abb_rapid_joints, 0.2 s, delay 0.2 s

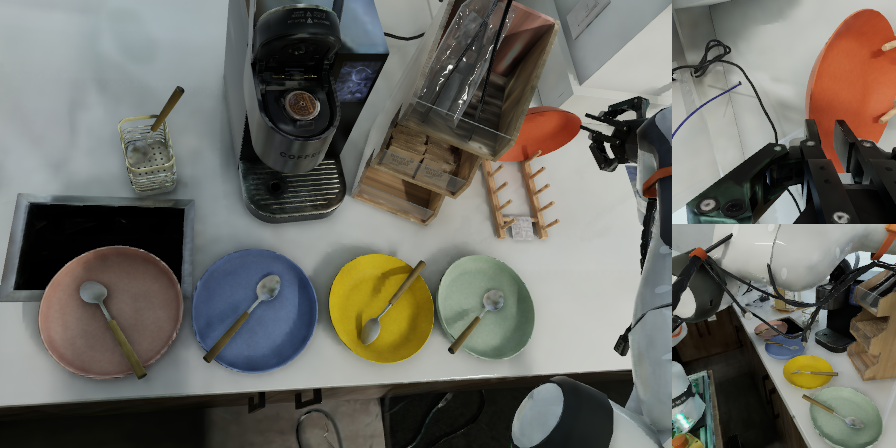R joints -40 45 2 -62 46 137 -147, 753 -493 237, 75 5 -66, -66 17 -73, 19. Camera 300 201 864, 36 -27 -89, -10 -96 25
MoveAbsJ [-40.0,44.9,2.1,-61.6,45.5,137.2,-147.1], vmax, fine, tool0;
g_MoveTo 18.5;

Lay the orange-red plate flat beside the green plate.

MoveAbsJ [-40.2,47.7,2.5,-58.5,48.0,136.1,-149.3], vmax, fine, tool0;
g_MoveTo 18.8;
